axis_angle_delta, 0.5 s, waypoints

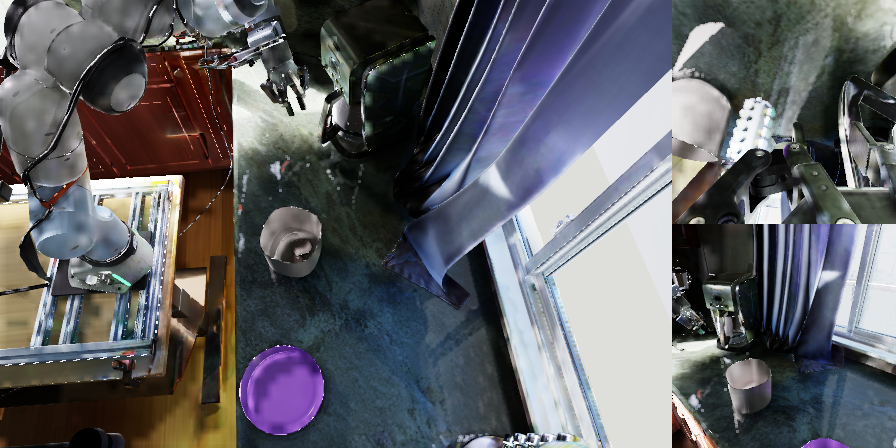R 475 301 155, 30 -61 -73, 77 60 -19, 39. Camera 520 -470 1023, 3 44 -89, 100 -7 0

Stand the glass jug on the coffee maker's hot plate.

position: -0.5 -0.3 0.4; rotation: -0.18 -0.36 -0.91 0.8; gripper: 3.8
